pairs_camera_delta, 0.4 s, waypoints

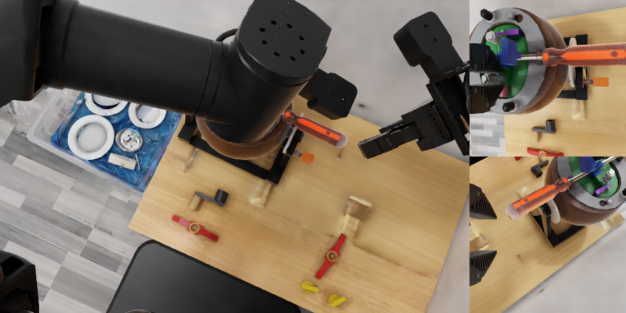R 232 -24 670, -25 18 95, 84 -46 30, 43. L 10 -82 694, -20 13 97, -44 87 -21, 14. Camera 884, 0 -23 -97

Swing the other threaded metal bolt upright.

R: position x=+0 y=+0 z=+0 grip=+1 | L: position x=+10 y=+5 z=-1 rotation rx=+0.1 ry=+0.3 rz=+0.3 grip=-4
